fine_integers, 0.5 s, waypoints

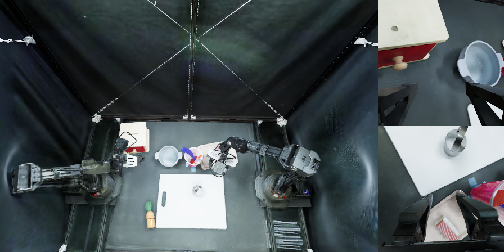R 86 -142 90, -39 26 -88, 40 91 9, 46. L 138 269 111, 48 -46 -75, -20 -89 41, 62. Camera -211 20 1212, 44 -1 -90, 1 -100 2
8589,-14177,8963,-5157,-26284,-2559,4642,13780,26939,11134,25671,-1148,7335,6160

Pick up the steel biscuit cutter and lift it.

2429,-9204,10393,-9110,-22191,-3812,4660,13782,26933,11117,25679,-1169,7339,6160
